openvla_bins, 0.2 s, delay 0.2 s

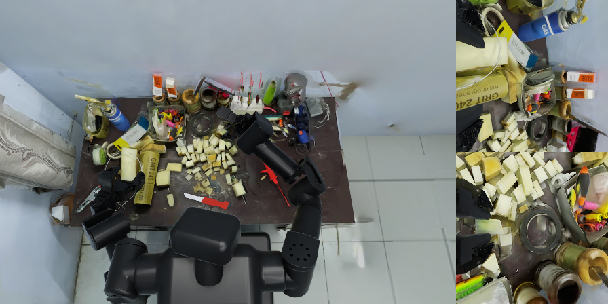R -10 -90 1263, -42 5 91, 42 -87 24, 22. L -400 67 1144, 16 -58 80, 98 20 -5, 82. Camera 1257, 0 -31 -95

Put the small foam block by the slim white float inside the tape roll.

109 121 129 133 131 163 0 128 128 128 128 128 128 255
